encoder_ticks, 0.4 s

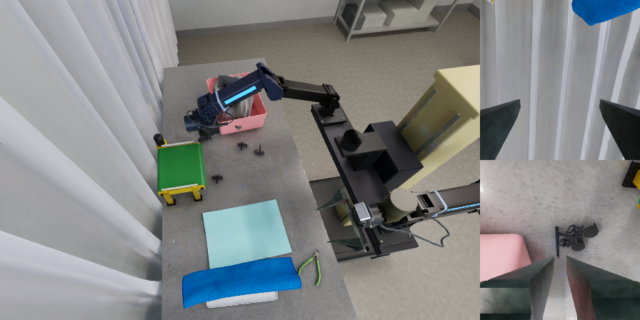R joints 2 160 135 -64 25 89, 521 -309 69, 3 -41 -91, 100 5 1, 13. L joints -1 4 0 -2 0 -5, 247 251 290, 99 -1 -10, 0 100 -9, 86. Camera 514 405 934, -10 -53 -84, -98 19 0
2072,3870,3587,1316,2328,3058,13,2037,2094,2048,2025,2043,1990,86

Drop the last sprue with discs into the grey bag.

2057,3903,3580,1362,2327,3045,10,2037,2094,2048,2025,2043,1990,86
